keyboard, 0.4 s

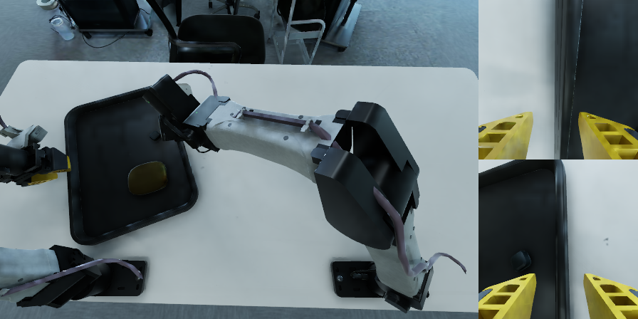R -163 479 301, -44 76 48, 89 30 34, 43. L -459 500 181, 24 97 11, 90 -26 35, 40. Camera 548, 0 92 39, 100 0 0

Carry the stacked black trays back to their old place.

R> a2 f10 s1 L> d3 f10 w1
